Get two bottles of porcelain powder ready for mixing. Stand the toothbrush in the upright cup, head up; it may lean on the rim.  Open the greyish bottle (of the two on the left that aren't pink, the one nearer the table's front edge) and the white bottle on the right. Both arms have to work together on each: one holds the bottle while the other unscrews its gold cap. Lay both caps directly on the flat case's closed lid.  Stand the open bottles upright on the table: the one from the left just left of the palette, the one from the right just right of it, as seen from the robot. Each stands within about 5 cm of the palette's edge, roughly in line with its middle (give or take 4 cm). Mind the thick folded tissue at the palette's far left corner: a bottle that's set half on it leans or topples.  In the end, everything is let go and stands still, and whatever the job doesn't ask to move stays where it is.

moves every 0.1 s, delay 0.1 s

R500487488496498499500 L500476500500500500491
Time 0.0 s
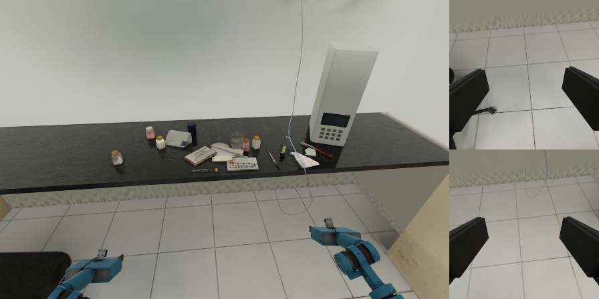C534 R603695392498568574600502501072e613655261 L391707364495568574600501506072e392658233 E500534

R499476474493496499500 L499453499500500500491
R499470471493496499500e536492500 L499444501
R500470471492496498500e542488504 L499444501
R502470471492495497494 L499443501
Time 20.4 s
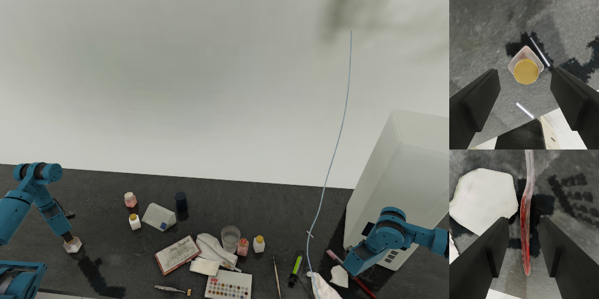C534 R616698347500600500591500542028e665608291 L353682375500600500577500436049e368623303 E500534

R502505500 L500511500
R501505500 L500511500
R500503500500500500494 L500506499499500500494
R500501500500500500494 L500502499499500500494
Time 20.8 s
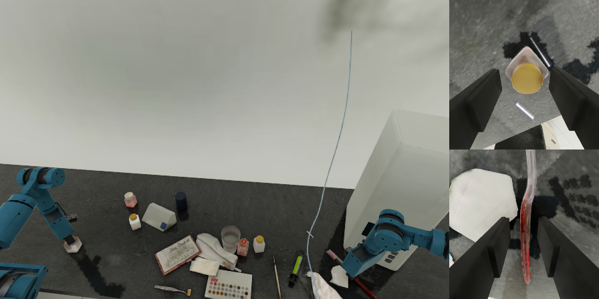C534 R616700347500600501591500542025e665607292 L353687375500600500577500436045e368624303 E500534

R500501500500500500489 L500500500500500500489
R500500500500500500489 L500500500500500500489
R500500500500500500490 L501500500500500500489
R500500500500500500492e501495503 L501500500500500500489
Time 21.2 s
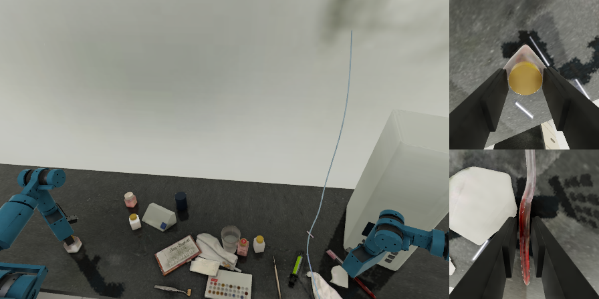C534 R616700347500600501591500542012e665607292 L353688374500600499577499436032e368624303 E500534

R500500500500500500494e501494504 L500500500500500500489
R500499500500499500495 L500500500500500500489
R500493500500500500495 L500493500500500500494
R500486500500500500504 L500486500500500500494
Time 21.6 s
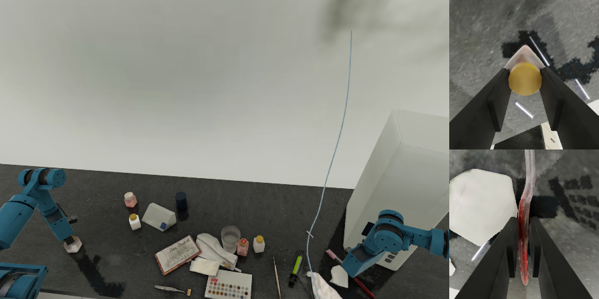C534 R616700347500600501591500542010e665605293 L353687374500600499577499436027e368624303 E500534

R500475500 L500475501501500500494
R500467501 L500467501500500500504
R489459500502500500500 L512467498500503500500
R478454497504501499500 L524470494500505500500
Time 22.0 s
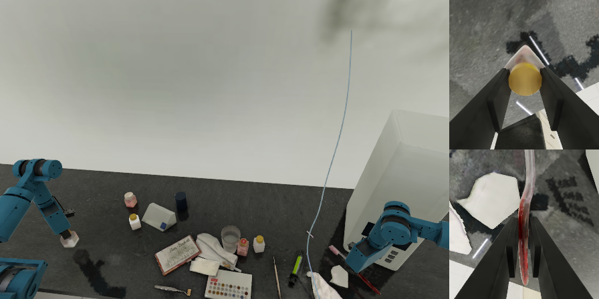C534 R615689346500600501591500542010e667602294 L354677374500600499576499435027e369622305 E500534

R474452496505500500500 L529472492499506501500
R473452496505499500500e492506506 L529472492499506501500
R473452497505500500500e487512510 L529472492499506501500
R470454496505500501500 L529472492499506501500
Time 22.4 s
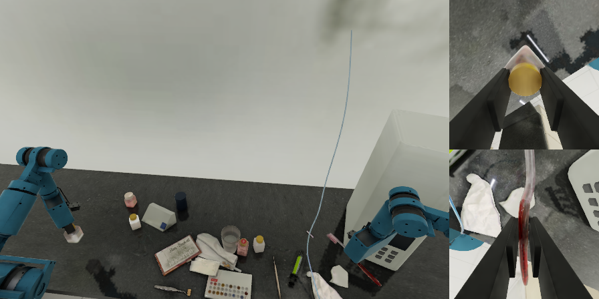C534 R605669344501600507591496541010e665600297 L366665371499600497570498429027e373622307 E500534

R472453497505500500500 L530471493499507500500
R473452497505500500500e478502524 L529471493499507500500
R484472499503499500500e484507514 L517483496500503500500
R492493500 L505495500
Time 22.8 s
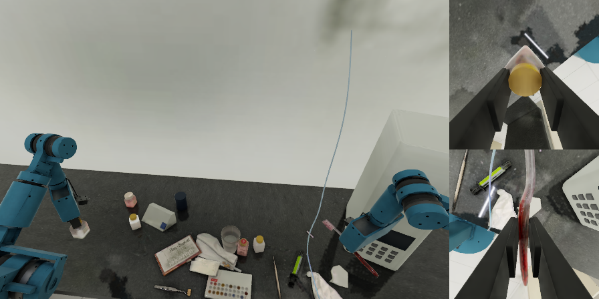C534 R595650342501599514591493540010e659600304 L377653368498600495564498423027e379620310 E500534

hold
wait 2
R499501502501501500500e500501499
R495503508503502501500e498503500
R490505516505503503500e496505500
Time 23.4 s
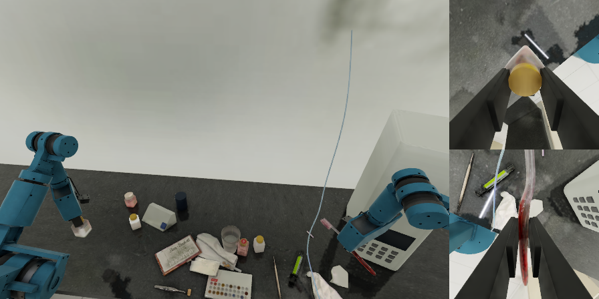C534 R593650343501599515591493540010e657601305 L378652368498600496563498423027e380620311 E500534

R484507523507504505500e494508501
R480508530509505505500e491511501
R477509535511505506500e488513502
R473509539513505507500e487515501
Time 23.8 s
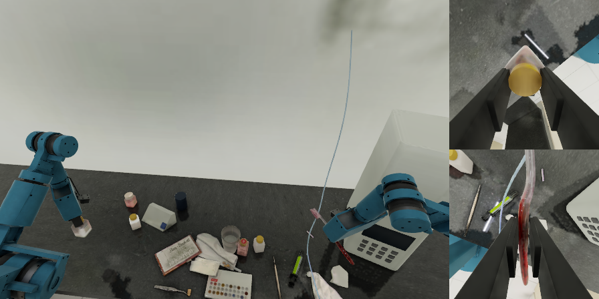C534 R586653354495596528594496533010e654605305 L378652368498600496564498423027e380620311 E500534

R471508541514505507500e485517501
R467507542515503508500e484519500
R464505542517502508500e483520499
R463502540518501508500e482521498
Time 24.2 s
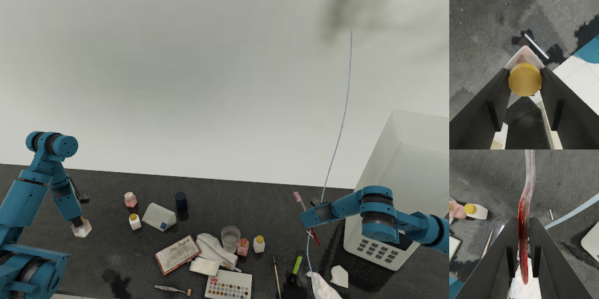C534 R574655370486588546596501527010e649611305 L378652368498600496563498423027e380620311 E500534

R459499535518499508500e481521497
R456497529517497508500e480521496
R453495523517495507500e479522495
R451494516517494506500e479521494
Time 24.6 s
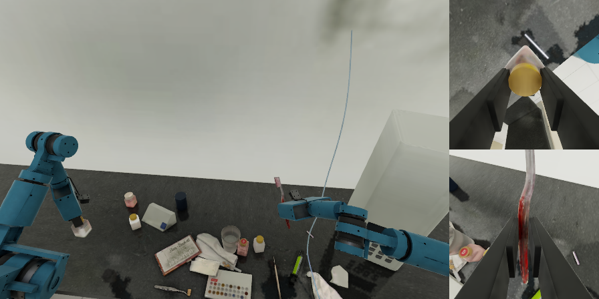C534 R554653387474567570595506530010e640621304 L378652368498600496563498423027e380620311 E500534

R449494507517492506500e480520492
R447494499516490505500e481519491
R448495492514489504500e481518491
R449495487512489504500e482516491
